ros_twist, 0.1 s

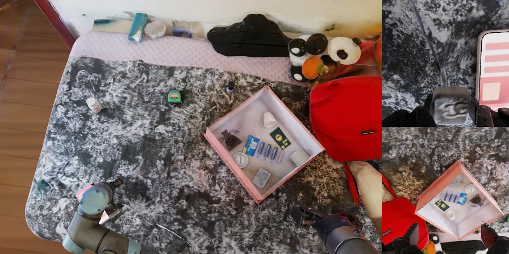R 370 -314 420, 46 0 -89, 1 100 1, 88. L 366 341 50, 19 17 -97, -66 75 0, 51. Camera 300 6 1214, 29 4 -96, 13 -99 0

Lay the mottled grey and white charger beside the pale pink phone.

right_twist: {linear: {x: 0.000, y: 0.000, z: 0.000}, angular: {x: 0.00, y: 0.00, z: 0.00}}
right_gripper: {position: 0.088}
left_twist: {linear: {x: 0.007, y: -0.002, z: -0.036}, angular: {x: 0.00, y: 0.00, z: 0.00}}
left_gripper: {position: 0.011}
